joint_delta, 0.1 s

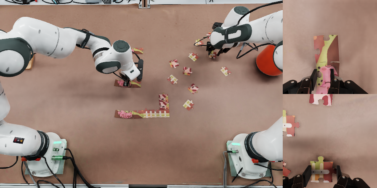R joints 16 27 -6 -122 7 148 14, 565 -428 33, 0 0 -100, -15 -99 0, 54. L joints -10 37 -38 -120 36 143 21, 379 106 13, -3 -1 -100, -100 5 3, 30. Camera -87 6 1038, 35 2 -94, 1 -100 -2

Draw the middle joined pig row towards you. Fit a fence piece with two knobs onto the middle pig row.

R500500500500500500500489 L501490496487498498495500
